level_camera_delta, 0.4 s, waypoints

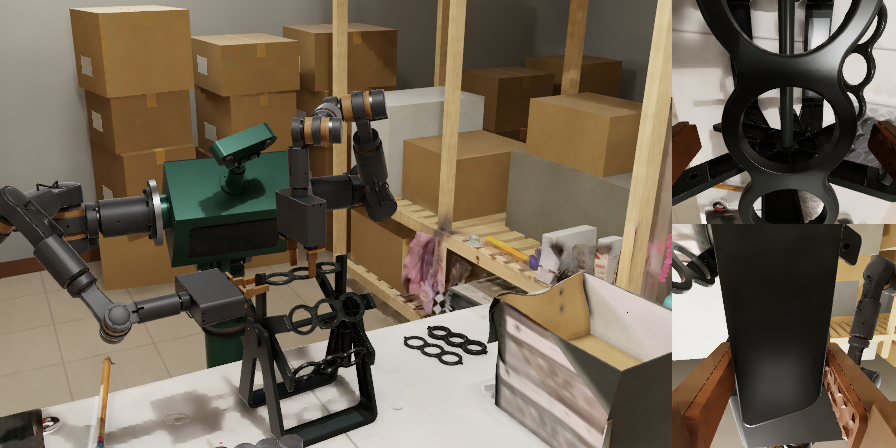R -155 610 1319, 86 0 51, -51 -6 86, 33. L -69 591 1371, 2 100 -6, 51 -7 -86, 72. Base. Head 19 44. Camera 932, 0 34 94, 100 0 0

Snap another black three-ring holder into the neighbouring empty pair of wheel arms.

R501500500500500500493 L531449522500500500499 E500500
